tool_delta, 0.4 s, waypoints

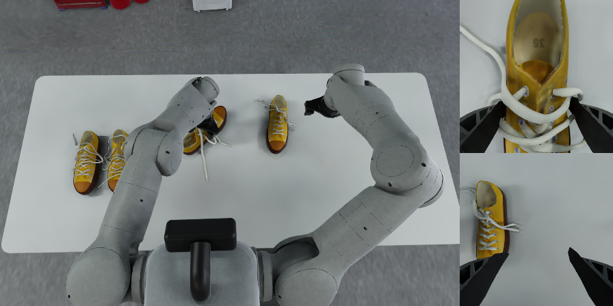R 325 977 492, 1 99 17, 100 0 -7, 82. L -84 1133 492, -4 100 -6, -75 1 66, 77. Camera 1157, 2 94 34, 100 -2 0

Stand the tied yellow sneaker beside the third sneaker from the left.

R500500500500500500501 L491495490498496500459
